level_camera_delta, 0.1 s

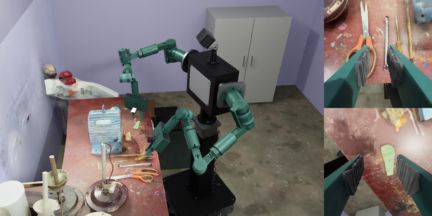R -160 1216 1661, 4 100 -5, -92 6 38, 46. L -77 1173 1287, -57 82 -6, -10 1 99, 24. Base. Head -19 52. Camera 1306, 0 56 83, 100 0 0

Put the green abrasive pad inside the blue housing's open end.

R493524515502482503500 L500500500500500500499 B500500500
